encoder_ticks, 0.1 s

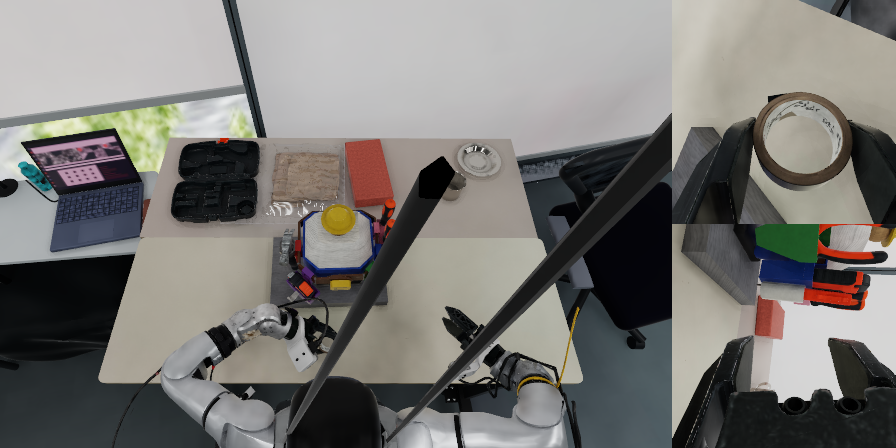R joints -23 -112 70 3 -29 -38 -61, 234 -248 150, 76 62 -21, 16 14 98, 45. L joints -53 63 -62 -12 -3 -31 -47, 194 14 74, -16 -73 -66, -47 65 -60, 46. Camera -2 0 981, 49 -1 -87, -1 -100 0
1792,775,2847,2081,1719,1612,1350,45,1450,2767,1337,1916,2018,1692,1518,46

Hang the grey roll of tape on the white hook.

1792,775,2847,2081,1719,1612,1350,45,1448,2825,1375,1951,2109,1545,1545,0
